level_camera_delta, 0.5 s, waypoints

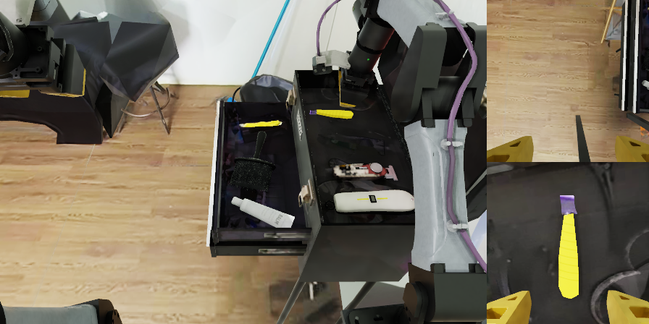R 239 498 601, -16 99 1, 15 1 99, 49. L -248 257 325, -4 89 45, 100 2 5, 52. Camera 563, 0 78 62, 100 0 0

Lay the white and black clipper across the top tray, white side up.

R500500500500500500501 L488500506500496498501
